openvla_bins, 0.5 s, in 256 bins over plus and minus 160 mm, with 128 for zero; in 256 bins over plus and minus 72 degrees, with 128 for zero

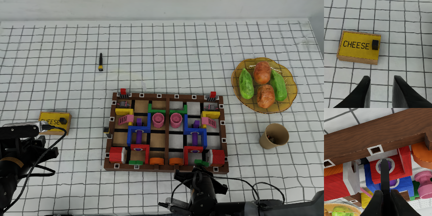R 107 183 742, 4 -23 97, -95 -30 -3, 7. L -321 86 649, -6 -31 95, 100 -7 4, 18. Camera 866, 2 -42 -91

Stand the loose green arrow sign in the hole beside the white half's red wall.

130 132 142 133 131 111 0 128 128 128 128 128 128 44
